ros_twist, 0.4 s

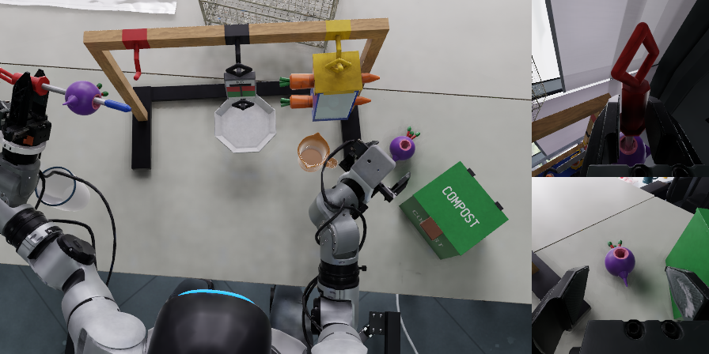R 353 -239 75, 66 -64 -40, -68 -73 5, 72. L 357 312 287, 73 -29 62, -57 24 79, 18. Camera 86 -43 927, 24 2 -97, 10 -100 0

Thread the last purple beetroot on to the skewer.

right_twist: {linear: {x: 0.010, y: -0.015, z: -0.034}, angular: {x: 0.12, y: 0.09, z: -0.09}}
right_gripper: {position: 0.073}
left_twist: {linear: {x: 0.000, y: 0.000, z: 0.000}, angular: {x: 0.00, y: 0.00, z: 0.00}}
left_gripper: {position: 0.001}
